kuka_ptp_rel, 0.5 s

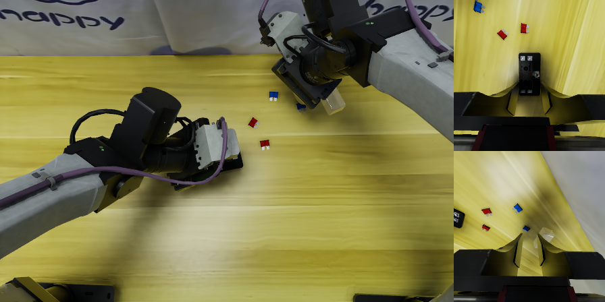R joints 24 119 90 -41 -6 -26, 404 -127 52, 26 23 -94, 77 -63 6, 33. L joints -33 97 44 -1 28 34, 265 64 21, 17 -66 -73, -97 -24 -1, 50. Camera 143 11 629, 23 2 -97, 3 -100 -1

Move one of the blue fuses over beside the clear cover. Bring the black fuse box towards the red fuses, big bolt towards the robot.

R: PTP_REL {A1 0.37, A2 -1.93, A3 -4.46, A4 5.92, A5 4.88, A6 19.27}
R: GRIP(33.5)
L: PTP_REL {A1 0.15, A2 0.45, A3 0.17, A4 -0.33, A5 0.16, A6 0.15}
L: GRIP(35.2)
